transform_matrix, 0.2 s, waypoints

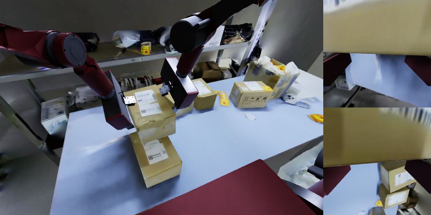R 476 -201 207, 29 15 -94, 95 3 30, 92. L 471 -37 200, 30 -25 -92, -95 -1 -30, 92. Base. Head -22 42. Camera 90 -22 556, 69 -27 -67, -37 -93 0
right matrix: -0.070 0.954 0.291 0.476 0.988 0.026 0.153 -0.201 0.138 0.298 -0.944 0.207; gripper: 0.092
left matrix: -0.066 -0.953 0.295 0.471 -0.969 -0.010 -0.248 -0.037 0.240 -0.302 -0.923 0.200; gripper: 0.092
base: 0.000 0.000 0.000
head: -0.381 0.734

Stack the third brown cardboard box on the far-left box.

right matrix: -0.071 0.954 0.292 0.466 0.988 0.026 0.154 -0.199 0.139 0.299 -0.944 0.207
left matrix: -0.067 -0.953 0.295 0.460 -0.969 -0.009 -0.249 -0.035 0.240 -0.302 -0.923 0.200
head: -0.380 0.734
